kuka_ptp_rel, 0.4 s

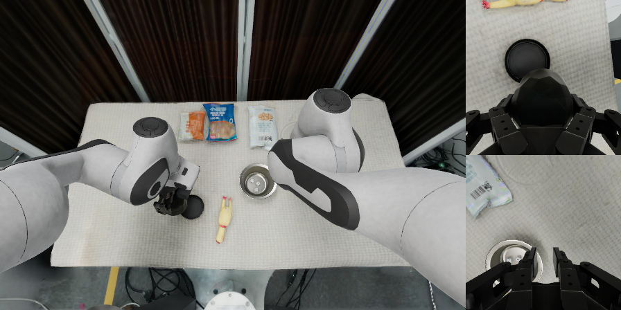R joints 0 9 13 -130 -3 139 -1, 522 -130 150, 1 0 -100, -47 -88 -1, 22. L joints -97 -13 95 -148 19 135 38, 388 222 99, -21 2 -98, -96 19 21, 68. Camera 205 28 878, 41 3 -91, 10 -99 1

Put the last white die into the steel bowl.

R: PTP_REL {A1 0.06, A2 -0.01, A3 0.08, A4 -0.05, A5 -0.01, A6 0.02, A7 0.13}
L: PTP_REL {A1 -12.97, A2 -2.51, A3 9.00, A4 2.87, A5 0.68, A6 -2.12, A7 -4.61}
L: GRIP(28.1)
